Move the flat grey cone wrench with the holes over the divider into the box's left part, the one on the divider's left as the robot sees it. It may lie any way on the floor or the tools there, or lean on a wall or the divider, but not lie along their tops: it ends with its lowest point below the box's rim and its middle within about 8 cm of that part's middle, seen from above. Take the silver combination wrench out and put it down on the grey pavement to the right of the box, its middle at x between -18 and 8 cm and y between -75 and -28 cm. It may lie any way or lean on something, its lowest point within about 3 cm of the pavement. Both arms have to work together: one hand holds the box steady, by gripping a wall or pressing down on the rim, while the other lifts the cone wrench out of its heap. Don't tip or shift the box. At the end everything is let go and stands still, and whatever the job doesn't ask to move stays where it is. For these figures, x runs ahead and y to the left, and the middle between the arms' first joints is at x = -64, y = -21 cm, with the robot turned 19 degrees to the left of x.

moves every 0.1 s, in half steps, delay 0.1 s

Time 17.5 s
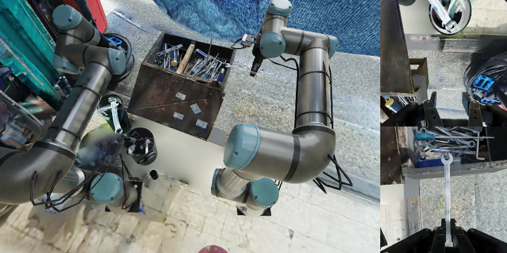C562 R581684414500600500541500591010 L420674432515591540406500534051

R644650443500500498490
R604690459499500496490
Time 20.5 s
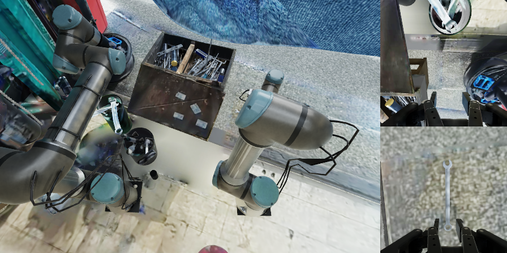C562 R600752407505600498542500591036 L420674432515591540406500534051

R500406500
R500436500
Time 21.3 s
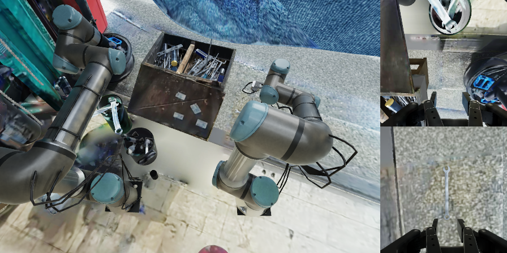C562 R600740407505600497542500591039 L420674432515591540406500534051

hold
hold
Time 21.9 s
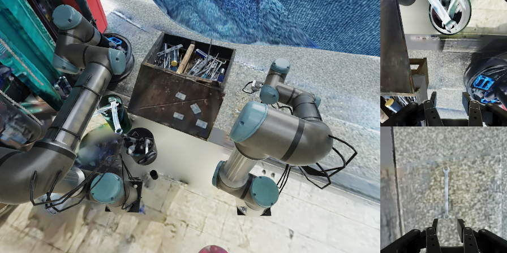C562 R600740407505600498542500591039 L420674432515591540406500534051

hold
hold
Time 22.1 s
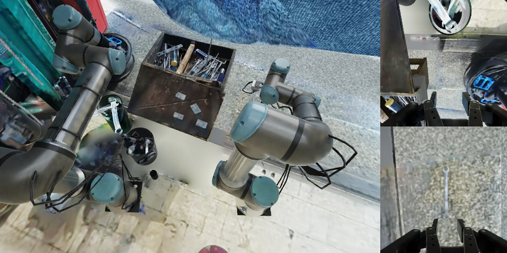C562 R600740407505600498542500591039 L420674432515591540406500534051

hold
hold
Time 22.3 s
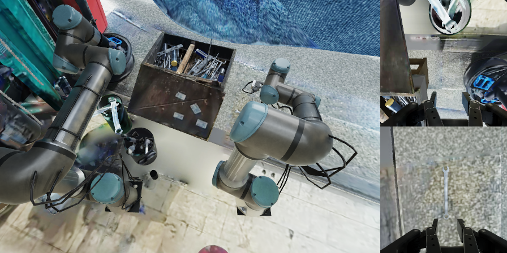C562 R600740407505600498542500591039 L420674432515591540406500534051

hold
hold
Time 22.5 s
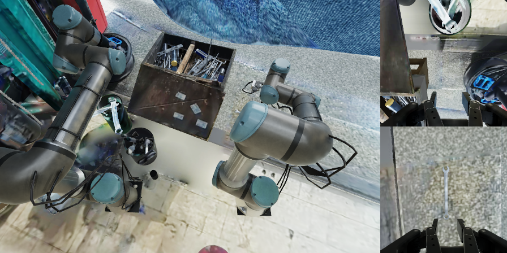C562 R600740407505600498542500591039 L420674432515591540406500534051

hold
hold
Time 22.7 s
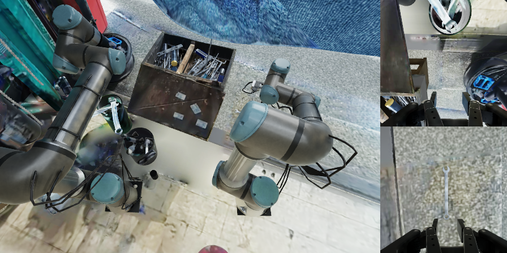C562 R600740407505600498542500591039 L420674432515591540406500534051

done
